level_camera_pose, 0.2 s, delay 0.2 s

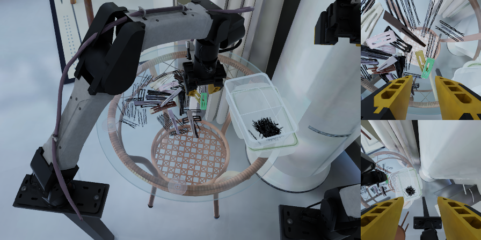R 312 389 440, 7 89 45, 99 -3 -10, 60. L 60 644 519, -2 100 -1, 98 2 19, 41. Camera 695, 0 84 55, 100 0 0
R578597360507589545599497490060 L515661380498600499598502519041

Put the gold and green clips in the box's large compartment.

R578597360507589545599497489060 L516664379497600499598503519041
